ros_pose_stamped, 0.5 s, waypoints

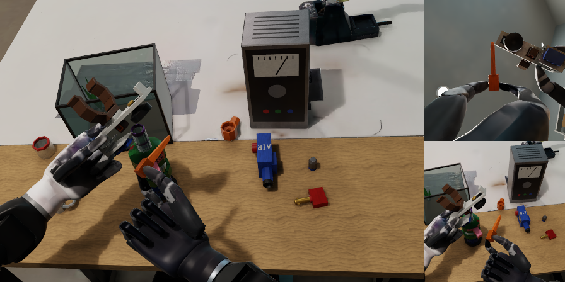R 317 34 255, 59 38 71, 29 72 -63, 12, tips -19 80 180, -21 121 188, -26 87 129, -44 91 126, -64 96 121. L 395 120 235, 21 -72 66, 95 1 -30, 31, tips 10 94 158, 9 156 163, 19 114 109, 37 109 105, 54 114 103. Camera 12 -189 710, 60 23 -76, 19 -97 -14
right_pose: {position: {x: 0.3170, y: 0.0344, z: 0.2551}, orientation: {x: -0.283, y: 0.250, z: -0.244, w: 0.893}}
right_gripper: {position: 0.0123}
right_thumb: {thumb_x: -0.0189, thumb_y: 0.0797, thumb_z: 0.1795}
right_index: {index_x: -0.0212, index_y: 0.1214, index_z: 0.1877}
right_middle: {middle_x: -0.0263, middle_y: 0.0871, middle_z: 0.1285}
right_ring: {ring_x: -0.0438, ring_y: 0.0908, ring_z: 0.1264}
right_little: {little_x: -0.0645, little_y: 0.0960, little_z: 0.1210}
left_pose: {position: {x: 0.3955, y: 0.1198, z: 0.2350}, orientation: {x: 0.174, y: 0.373, z: -0.684, w: 0.603}}
left_gripper: {position: 0.0309}
left_thumb: {thumb_x: 0.0102, thumb_y: 0.0943, thumb_z: 0.1579}
left_index: {index_x: 0.0093, index_y: 0.1557, index_z: 0.1630}
left_middle: {middle_x: 0.0194, middle_y: 0.1142, middle_z: 0.1093}
left_ring: {ring_x: 0.0365, ring_y: 0.1093, ring_z: 0.1054}
left_little: {little_x: 0.0540, little_y: 0.1136, little_z: 0.1030}

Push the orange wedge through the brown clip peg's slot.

right_pose: {position: {x: 0.3128, y: 0.0641, z: 0.2674}, orientation: {x: -0.325, y: 0.311, z: -0.142, w: 0.882}}
right_gripper: {position: 0.0000}
right_thumb: {thumb_x: -0.0189, thumb_y: 0.0796, thumb_z: 0.1796}
left_pose: {position: {x: 0.3955, y: 0.1199, z: 0.2350}, orientation: {x: 0.174, y: 0.374, z: -0.683, w: 0.603}}
left_gripper: {position: 0.0000}
left_thumb: {thumb_x: 0.0101, thumb_y: 0.0941, thumb_z: 0.1580}
left_index: {index_x: 0.0093, index_y: 0.1555, index_z: 0.1629}
left_ring: {ring_x: 0.0365, ring_y: 0.1094, ring_z: 0.1052}
